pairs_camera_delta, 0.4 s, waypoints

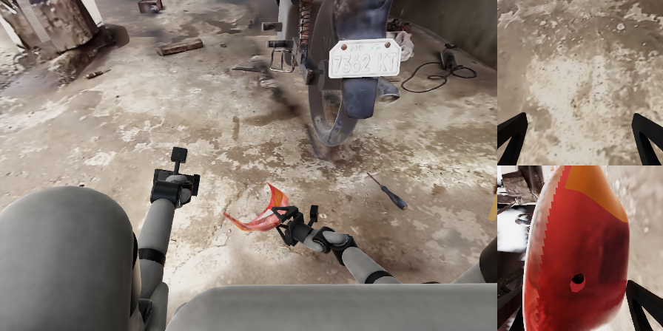R 95 178 833, -67 -29 68, 20 81 55, 79. L -230 47 815, -14 -9 99, 98 15 15, 89. Base. Camera 800, 0 -70 -72

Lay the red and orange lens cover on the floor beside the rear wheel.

R: position x=+4 y=+1 z=+2 rotation rx=-0.5 ry=+0.6 rz=+0.2 grip=-9 | L: rotation rx=+0.1 ry=+0.1 rz=-0.1 | base forward=+0 left=+0 turn_left=+0.0
